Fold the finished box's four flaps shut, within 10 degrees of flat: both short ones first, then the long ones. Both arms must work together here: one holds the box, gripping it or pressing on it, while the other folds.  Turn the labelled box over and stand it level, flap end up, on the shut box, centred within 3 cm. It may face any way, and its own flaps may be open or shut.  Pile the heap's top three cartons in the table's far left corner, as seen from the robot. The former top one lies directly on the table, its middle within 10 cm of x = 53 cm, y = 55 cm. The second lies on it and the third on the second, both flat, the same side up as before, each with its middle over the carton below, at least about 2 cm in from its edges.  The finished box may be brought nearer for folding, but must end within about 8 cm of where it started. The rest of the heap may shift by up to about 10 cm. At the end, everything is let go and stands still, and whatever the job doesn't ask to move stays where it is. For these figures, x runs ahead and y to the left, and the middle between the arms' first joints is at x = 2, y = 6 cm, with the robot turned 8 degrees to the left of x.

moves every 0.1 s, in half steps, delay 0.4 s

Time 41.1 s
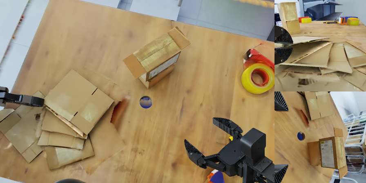C574 R544676277446559560580514558106e620583187 L418705302593538499462593501007e379612263

L499496496
hold
hold
hold
L502498520499490498495
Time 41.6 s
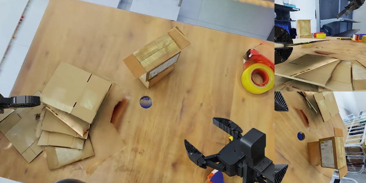C574 R544676277446559560580514558106e620583187 L418699301596525514475597497007e376611258

L503500539499478498495
L504502555500466500495
L505502565500458500495
L506502575499452498495
L507508579498450499495
L508520575498450499495
